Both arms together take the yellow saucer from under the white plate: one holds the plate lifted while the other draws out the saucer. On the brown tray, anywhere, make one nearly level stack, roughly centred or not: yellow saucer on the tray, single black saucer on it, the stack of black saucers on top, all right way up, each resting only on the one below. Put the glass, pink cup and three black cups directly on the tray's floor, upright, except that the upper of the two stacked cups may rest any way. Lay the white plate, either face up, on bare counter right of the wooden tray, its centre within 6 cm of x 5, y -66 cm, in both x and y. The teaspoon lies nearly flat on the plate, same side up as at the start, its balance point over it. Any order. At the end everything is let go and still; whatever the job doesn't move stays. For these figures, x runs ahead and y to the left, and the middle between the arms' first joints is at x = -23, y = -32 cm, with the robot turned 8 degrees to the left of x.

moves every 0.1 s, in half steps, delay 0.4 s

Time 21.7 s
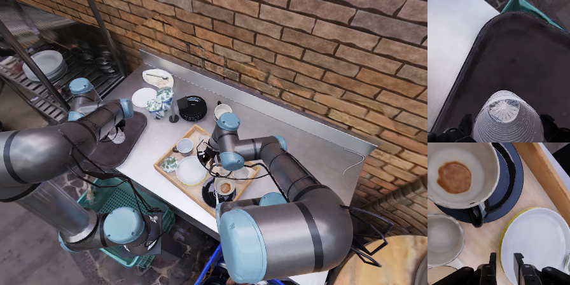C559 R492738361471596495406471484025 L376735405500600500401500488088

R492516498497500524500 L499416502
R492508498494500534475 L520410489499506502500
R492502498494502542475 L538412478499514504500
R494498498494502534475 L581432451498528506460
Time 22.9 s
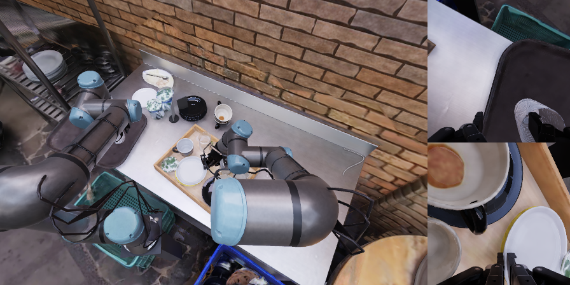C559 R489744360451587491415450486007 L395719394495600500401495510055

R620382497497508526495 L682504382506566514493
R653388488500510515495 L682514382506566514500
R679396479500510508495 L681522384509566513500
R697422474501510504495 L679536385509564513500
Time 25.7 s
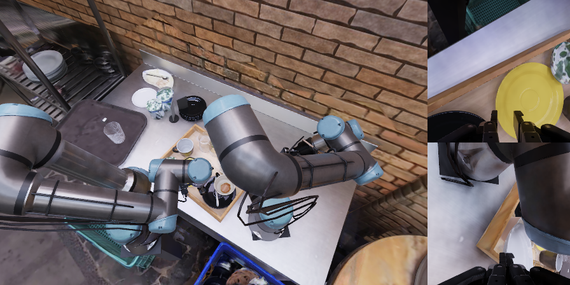C559 R563720354428570497430428497003 L481737341487596527460470587024

L492548506500492500500
L492540506
L492528506514498508500
L494516507530498517500
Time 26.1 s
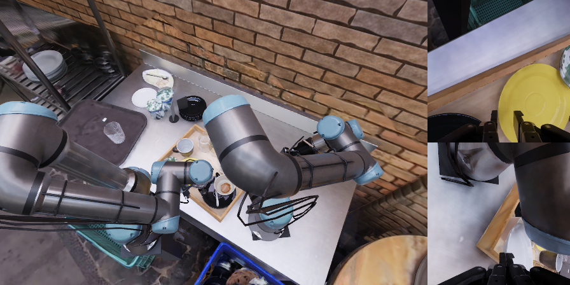C559 R563719354428570497430428497003 L481742341486596526455470584024

L494506507547500526476
L494500507555500533476
L498496506547500526476
L501494504532502518490
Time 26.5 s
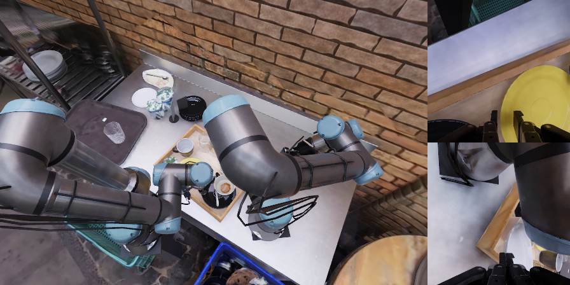C559 R563719354429570497430428497003 L480747342485595527453469583024

L504480501523502513485
L507468498518500509488
L510448495520500510488
L513430491521500512490
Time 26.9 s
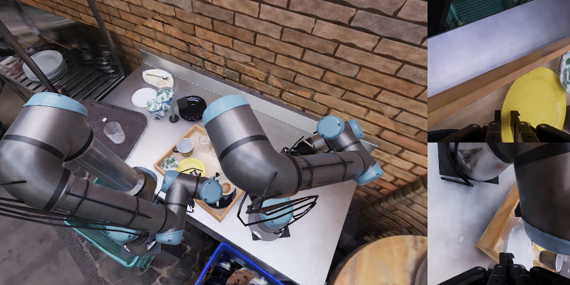C559 R563719354428570497430428497003 L479748343474586544457448574014

L518406489529500515492
L523386486532500518493
L520388487532500518495
L520396487529500517500
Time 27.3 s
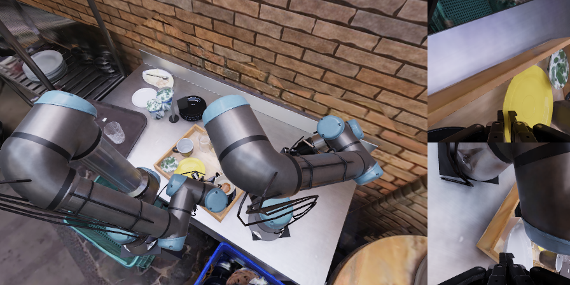C559 R563720354428570497430428497003 L480745342470580552460440569008

L515426492521502512500
L510452495514502508500
L505474497507502504498
L502486499
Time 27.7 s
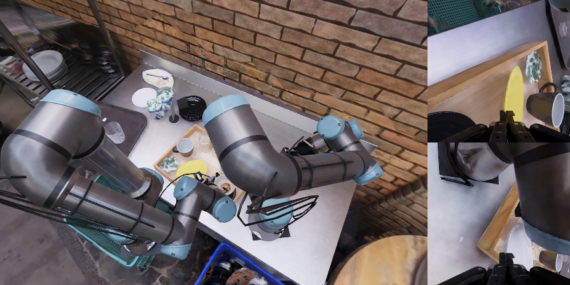C559 R563720354428570497430428497003 L482733341464571561465429561003

L500494500
L500496500
hold
hold
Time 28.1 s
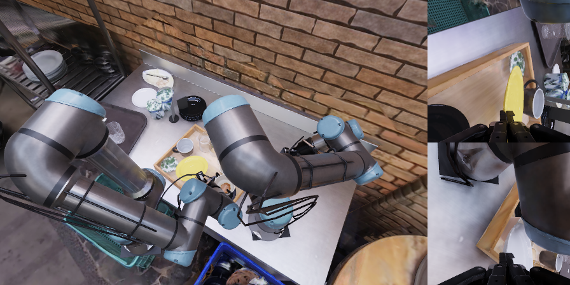C559 R563720354428570497430428497003 L483726340462565566468424556003

hold
hold
hold
R516506503 L500486500
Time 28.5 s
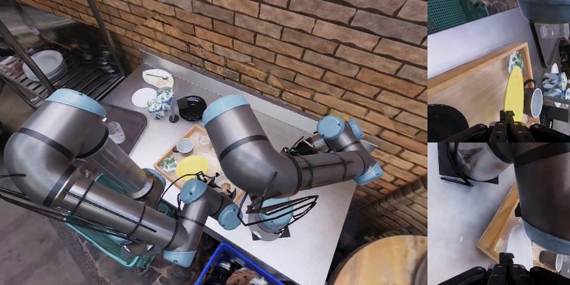C559 R563720354428570497430428497003 L483725340462564566469423556003

R529512506 L500470500
R572528517501498502498 L499428502
R609542525 L497392503
R648558535501496504498 L475376535502504501498
R674570540500494506498 L454372564504510501498
R668586538499494504498 L424398605504518501498
R652598536499494504498 L400426638505522504498
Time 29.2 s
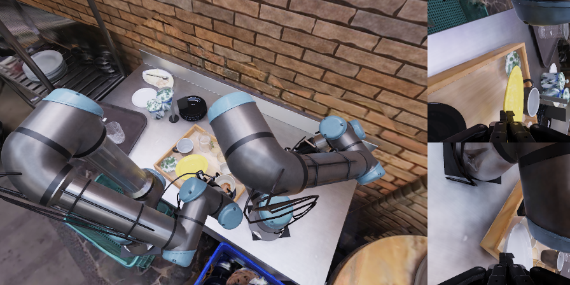C559 R567721355428569497431428497003 L483721340462564566468424556003

R609606525 L381454659505528504498
R570610516 L369476672507530504498
R539594509 L360488676507532504498
R520576504 L353496676510532503498
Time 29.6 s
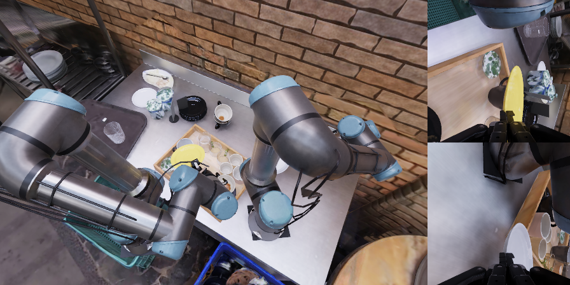C559 R588730360427568495432426496003 L478705349466564569471423557003

R510558501 L347498670510532503498
R504538499 L377498629508524502498
R502530501 L384498614508522502498
R500520500 L401494590508518502498
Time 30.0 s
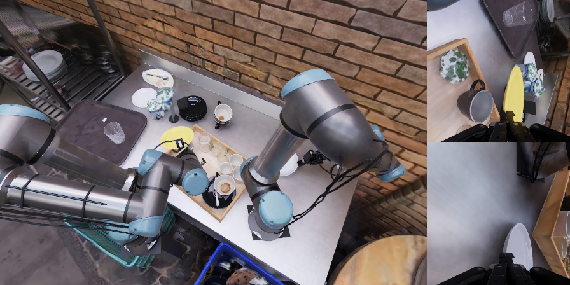C559 R596742362426567494433426495003 L463703370474562574480422559003

R500514500 L400496586506518502498
R500508500 L406494573508518502498
R500504500 L400500573505520504498
L406498564507518504498
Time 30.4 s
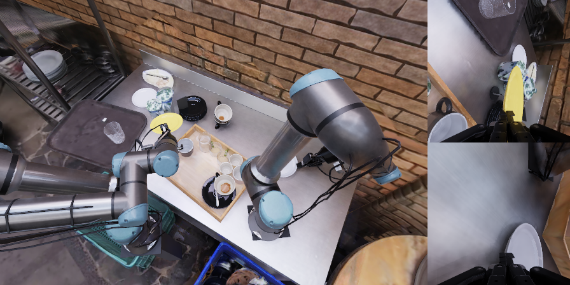C559 R597746362426567494433426495003 L450703384482560578485420559003

R500502500502500494520 L379498565508524502498
R500502500502500494520 L399498548508520502498
R500500500501500488520 L368498551508524502498
R500500500503500484520 L343496540510530501498
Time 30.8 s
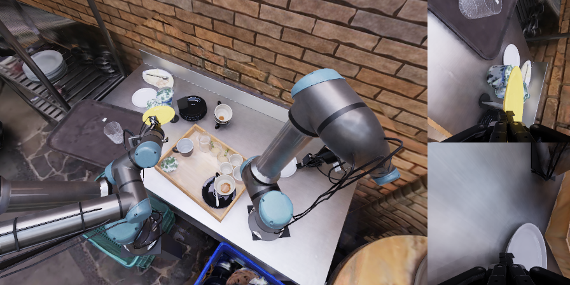C559 R597748362426567494433426495002 L439703394487559580490419558003

R500500500502500480512 L314496530510534501498
R500500500501500484500 L293494517512538501498
R500498500501500488500 L280492503514542502498
R500498500500500494500 L274492491515542500498
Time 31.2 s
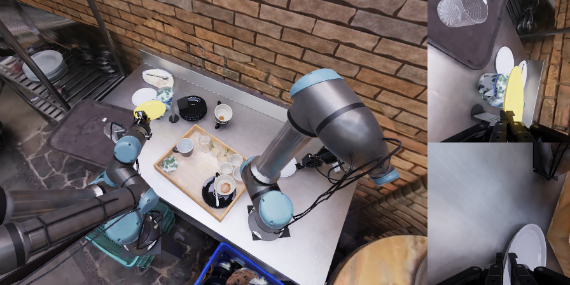C559 R597748362428569494431428495016 L426703401494557582495418557003

L270492481515542500498
L268494474515542498498
L268498468515542498498
L269514464514540496498
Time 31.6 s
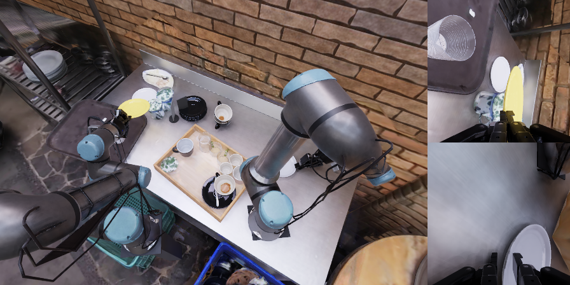C559 R597748362433574495426432494023 L403703404507555583504417555003

L272530461514540496498
L283558458512538495498
L291582458512536495498
L308610459510532495498
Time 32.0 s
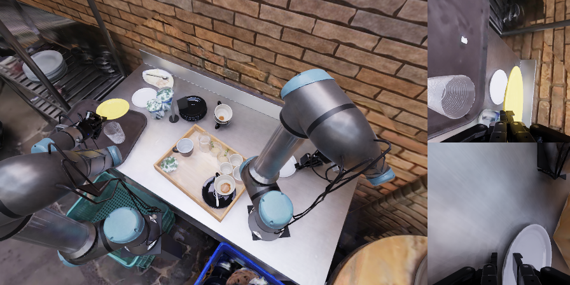C559 R597748362433574495426433494023 L376703402522552583513414550003

L320630458510530495498
L352640463505524497498
L380644469500520500498
L419638479493514504498
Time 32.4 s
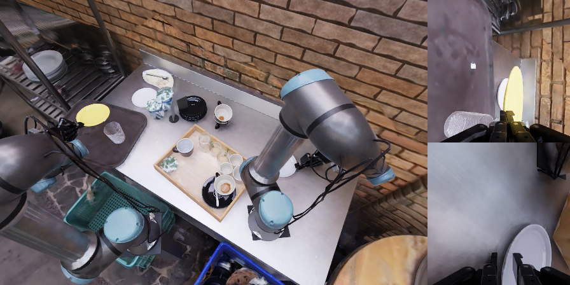C559 R597748362433574495426433494023 L349709398536548580520412544003

L450630486485508508498
L473606492485506508498
L487584494488502507498
L495562496493502504498
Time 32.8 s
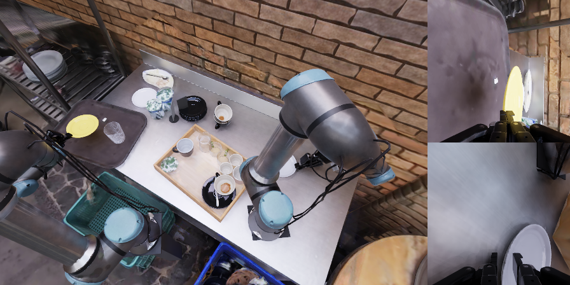C559 R597748362433574495426433494023 L330725394545546576524411540003

L498548499
L498532499
L500520500
L500518500495500503522
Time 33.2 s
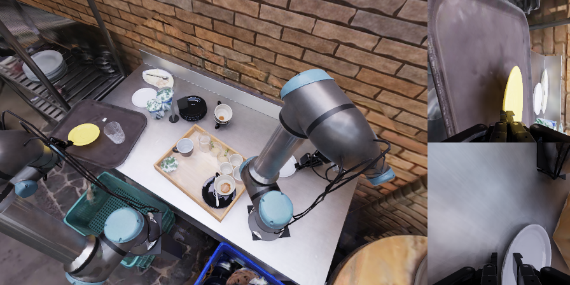C559 R597748362433574495426433494023 L326739392546552572528414544003

L500518500490500505522
L500520500485500510522
L500522500482500511522
L500516500485500510516
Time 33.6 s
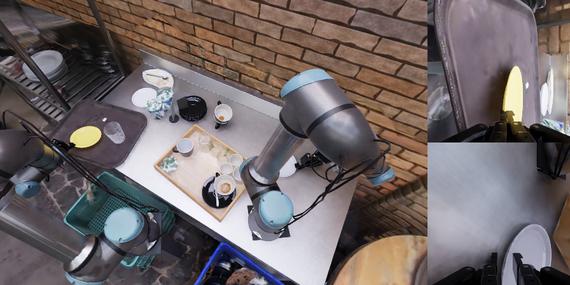C559 R597748362433574495426433494023 L325743392545553572528415545003

L502510501490500505500
L502506499495500503500
L502504499
hold
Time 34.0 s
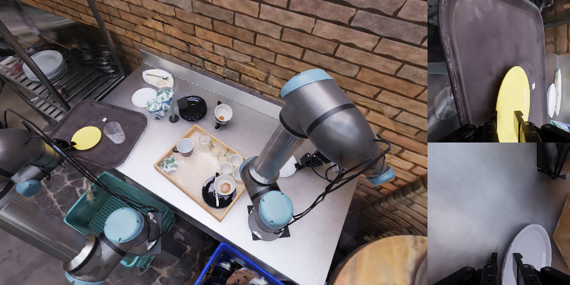C559 R597748362433574495426433494023 L325745392544558569531419549025

hold
hold
hold
R508496500 L495500490
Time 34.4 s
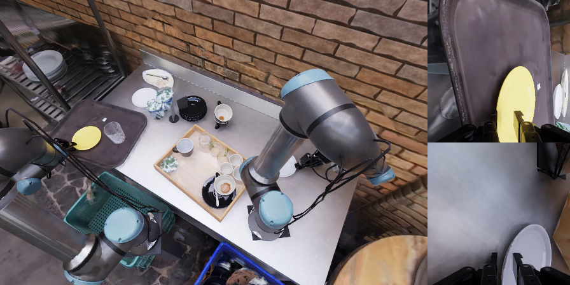C559 R597748362433574495426433494023 L325746392542561567533421552025

R516492501 L489498482
R525480501 L481492472
R530468503501500498500 L475482464498500501500
R532442503500500494500 L479452465495500503500
R532416503500500492500 L487426467492500506500
R527414501500500492500 L532412484491500510500
R518420501 L574406503488500513500
R511442499 L625408522487498517500
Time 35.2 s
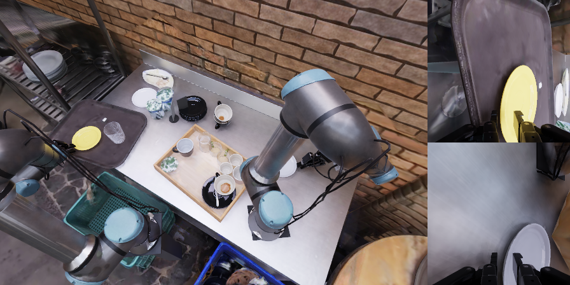C559 R599746362433574495426433494023 L324746389542561566533421552025

R506464500 L661412534486498521500
R502480499 L683414543485498523500
R502490499 L696416549485498525500
R502494501 L704422551483498524500
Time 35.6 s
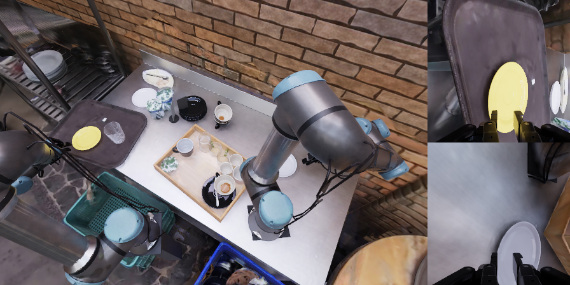C559 R602737362436576495424435494023 L326736387540565564536424555025

L708426552483496524500
L712434551483496524500
L714442552485496525500
L718450553485496525500
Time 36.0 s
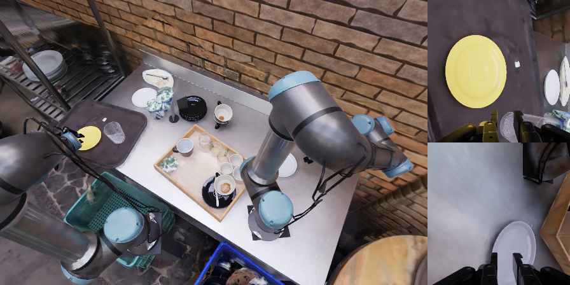C559 R603733362436577495423436494023 L347726392534573559542432560025

L718458553485496525500
L719466555485496525500
L722474554483494524500
L722482554483494524500
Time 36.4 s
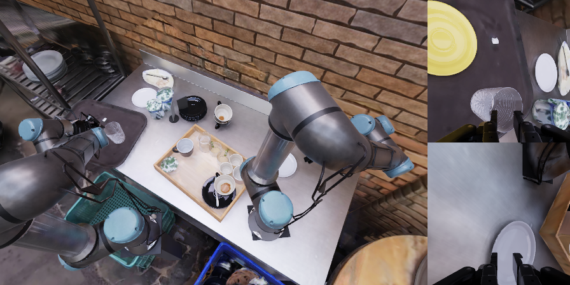C559 R603733362436577495423436494023 L373717399525581554548442566025

L724488554482494526500
L723490556484494527500
L725494557484494527500
L725498557484494527500
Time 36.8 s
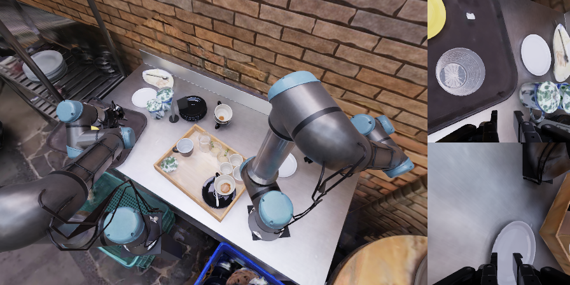C559 R603733362436577495423436494023 L400713406516586548552452570025

L727502557484494527500
L727504557484494527500
L727508557483492524500
L728512555483492524500
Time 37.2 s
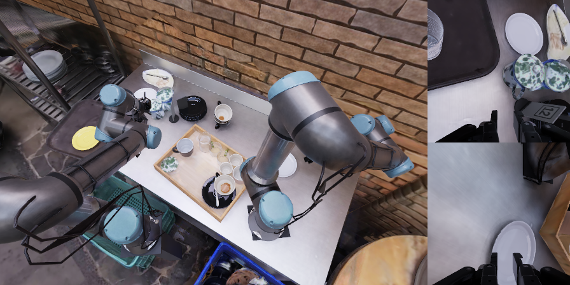C559 R603733362436577495423436494023 L426712413505591541555463575025

L726514555483492524500
L726518555482492526500
L726522555482492526500
L725524557482492526500
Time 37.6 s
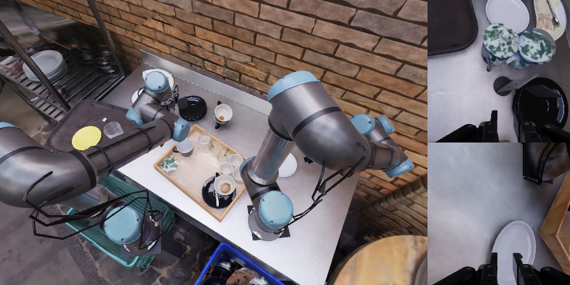C559 R603733362436577495423436494023 L453713420494594535556474579025

L725526557482490526500
L715528554485490525500
L706528551485490523500
L667524540488492519500
